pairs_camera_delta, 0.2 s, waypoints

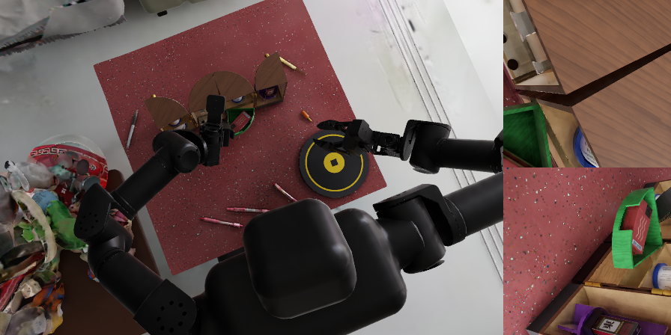R 208 -103 1230, -78 -17 60, 30 -94 13, 39. L -94 -136 1257, 7 -35 94, 99 13 -2, 0. Camera 1349, 0 -13 -99

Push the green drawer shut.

R: grip=-1 | L: position x=+25 y=+3 z=+4 rotation rx=+0.0 ry=-0.7 rz=-5.0
